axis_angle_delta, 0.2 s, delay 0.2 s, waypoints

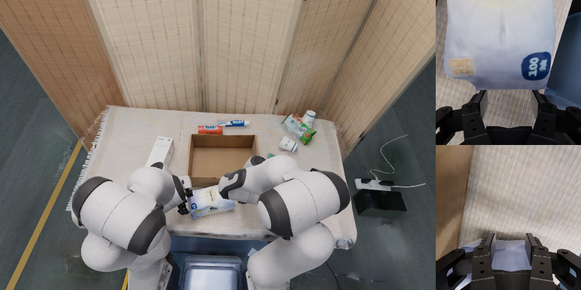R 328 -118 71, 0 15 -99, -95 -32 -5, 36. L 261 133 71, -5 -27 -96, -95 -29 13, 51. Camera -199 -33 1255, 57 2 -82, 6 -100 1

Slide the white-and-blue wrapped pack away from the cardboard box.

right position: -1.6 6.5 0.0; rotation: -0.09 0.10 -0.99 6.1; gripper: 3.5
left position: 1.5 3.7 0.0; rotation: 0.00 0.20 -0.98 4.6; gripper: 5.1
